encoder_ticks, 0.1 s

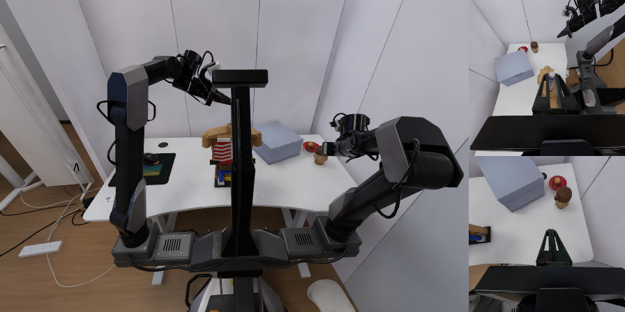R joints -11 60 -25 -2 4 -2, 247 -366 221, 76 -8 -64, -12 -99 -1, 0. L joints -30 107 -116 48 -48 39, 310 21 401, 3 -90 -43, -100 -3 0, 11. Camera -367 25 673, 79 -2 -61, -3 -100 0
1923,2727,1766,2025,2089,2027,0,1709,3268,723,2594,1496,2487,11

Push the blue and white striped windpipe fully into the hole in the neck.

1923,2727,1766,2025,2089,2027,0,1710,3257,767,2563,1495,2487,0
